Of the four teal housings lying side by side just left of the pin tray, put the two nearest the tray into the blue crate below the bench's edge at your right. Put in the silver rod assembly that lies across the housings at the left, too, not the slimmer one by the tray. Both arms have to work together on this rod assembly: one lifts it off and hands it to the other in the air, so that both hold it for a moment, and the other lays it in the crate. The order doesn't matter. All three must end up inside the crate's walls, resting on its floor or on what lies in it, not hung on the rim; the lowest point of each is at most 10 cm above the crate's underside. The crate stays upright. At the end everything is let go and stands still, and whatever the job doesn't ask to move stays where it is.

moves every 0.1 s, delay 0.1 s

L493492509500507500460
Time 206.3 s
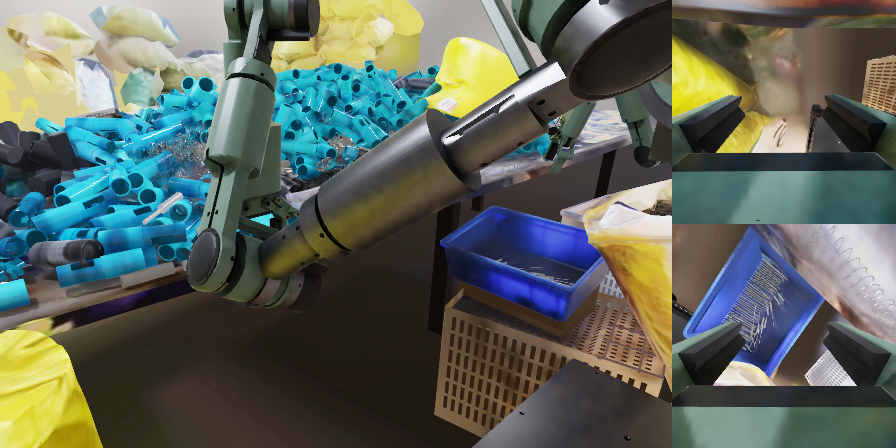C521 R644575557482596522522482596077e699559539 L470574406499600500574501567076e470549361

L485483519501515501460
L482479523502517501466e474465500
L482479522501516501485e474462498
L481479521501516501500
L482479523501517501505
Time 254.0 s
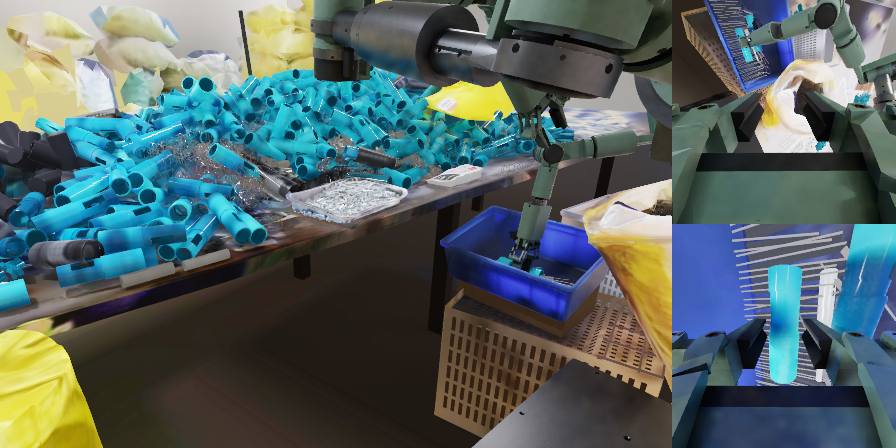C521 R628646539483597485574522563044e718546551 L614542495557576530567435535043e501482427

hold
hold
hold
R501482500499501502500
R501463500498502504500
R496461495495504508500
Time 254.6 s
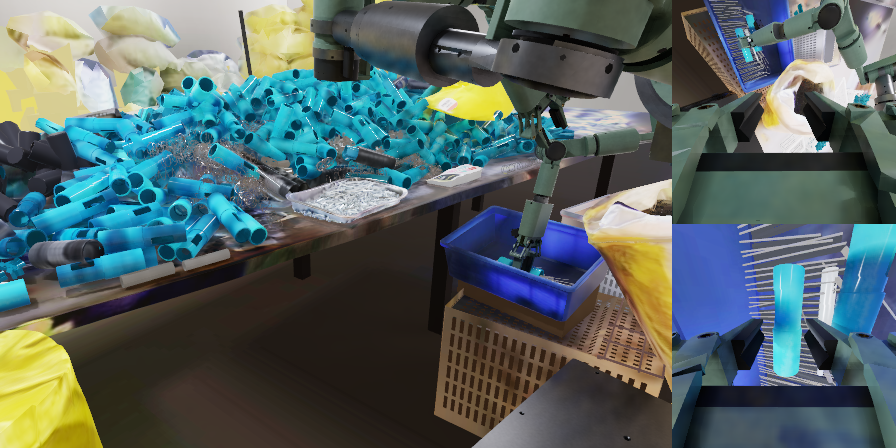C521 R628639538480597484574526562044e722544551 L614542495557576530567435535043e501482427

R490467487492506512500
R491461486491507513500
R494453489492506512500
R495449492493505512500
R496449492493504511500
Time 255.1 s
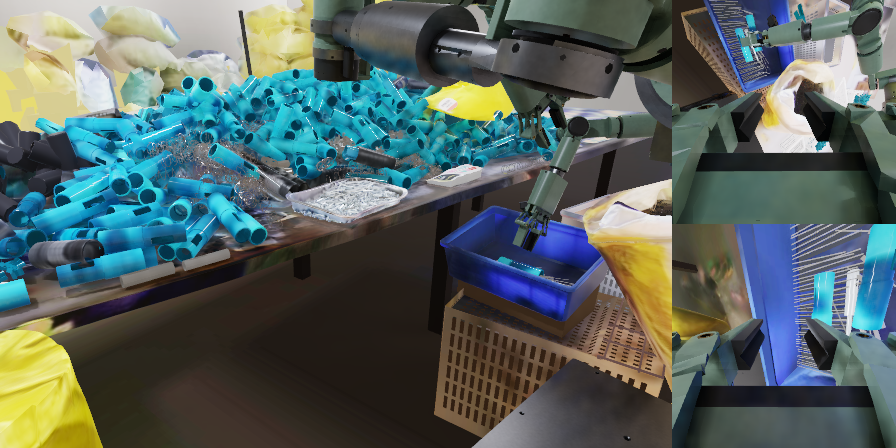C521 R623617532457586474571550549044e735537551 L614542495557576530567435535043e501482427

R499471496496503506500
R500493500
hold
hold
hold
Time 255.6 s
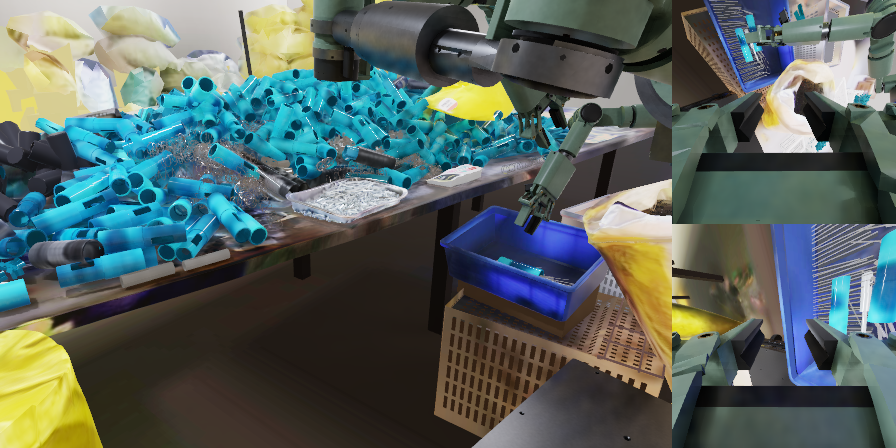C521 R622608531451583472569556545044e740533551 L614542495557576530567435535043e501482427

hold
hold
hold
hold
hold
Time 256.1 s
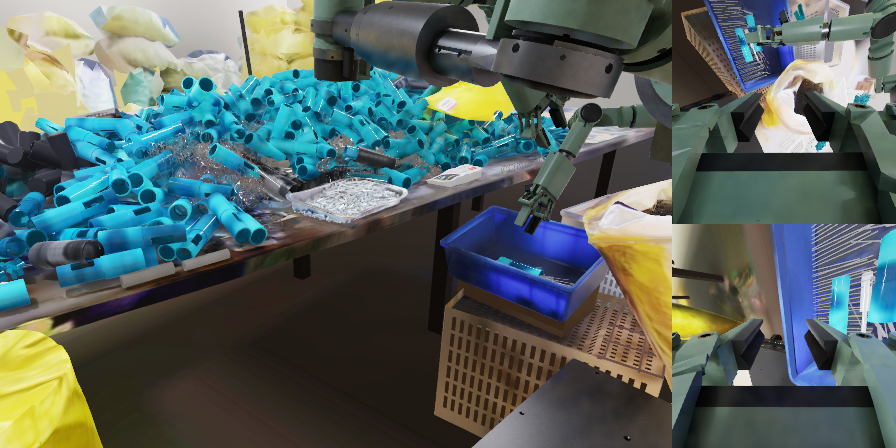C521 R622608531451583472569556545044e740533551 L614542495557576530567435535043e501482427

hold
hold
hold
hold
hold
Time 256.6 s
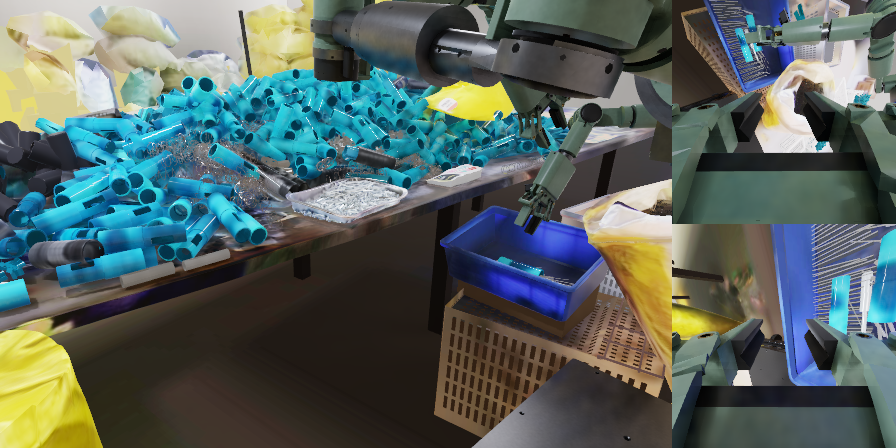C521 R622608531451583472569556545044e740533551 L614542495557576530567435535043e501482427

done
